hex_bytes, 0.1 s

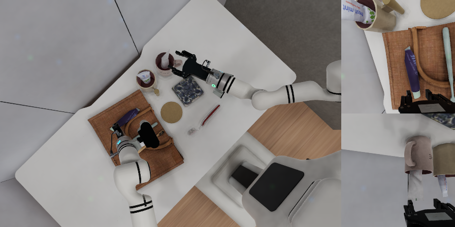R 17 740 243, -86 22 47, -46 8 -88, 52. L -206 824 -10, -36 87 34, 42 47 -78, 37. Camera 916, 0 100 7, 100 0 0

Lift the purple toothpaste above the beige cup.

8008008008008008002497E68118197D982477C6B6
